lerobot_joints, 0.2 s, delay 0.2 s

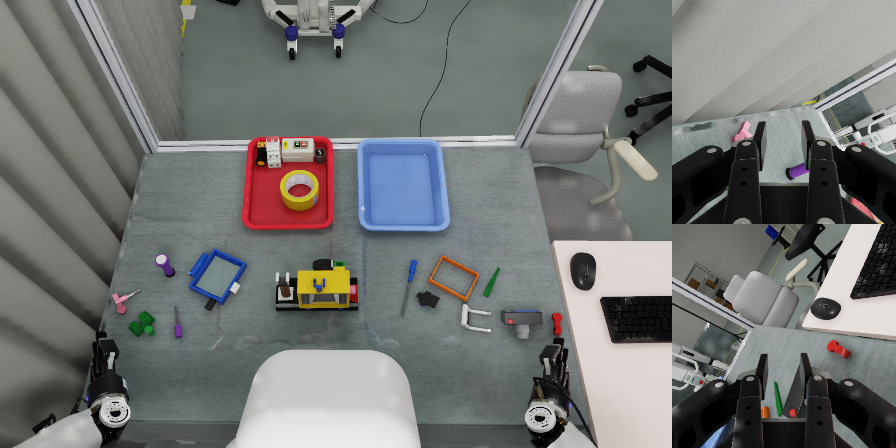R joints 24 -61 21 -101 -38 -1 -47, 317 -519 163, 86 -43 -26, -46 -45 -77, 32. L joints -2 75 -60 -103 47 -11 62, 324 499 165, 87 42 -25, 44 -45 77, 31. Camera -14 -23 1292, 49 0 -87, 1 -100 0
{"right_j1.pos": 23.9, "right_j2.pos": -60.8, "right_j3.pos": 21.1, "right_j4.pos": -101.3, "right_j5.pos": -37.5, "right_j6.pos": -1.0, "right_j7.pos": -47.0, "right_grip.pos": 36, "left_j1.pos": -2.0, "left_j2.pos": 75.3, "left_j3.pos": -60.3, "left_j4.pos": -103.2, "left_j5.pos": 47.0, "left_j6.pos": -11.3, "left_j7.pos": 62.1, "left_grip.pos": 35}

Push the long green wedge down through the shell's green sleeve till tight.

{"right_j1.pos": 14.1, "right_j2.pos": -51.9, "right_j3.pos": 18.8, "right_j4.pos": -96.2, "right_j5.pos": -52.1, "right_j6.pos": -4.6, "right_j7.pos": -38.0, "right_grip.pos": 36, "left_j1.pos": -2.0, "left_j2.pos": 75.3, "left_j3.pos": -60.3, "left_j4.pos": -103.2, "left_j5.pos": 47.0, "left_j6.pos": -11.3, "left_j7.pos": 62.1, "left_grip.pos": 35}
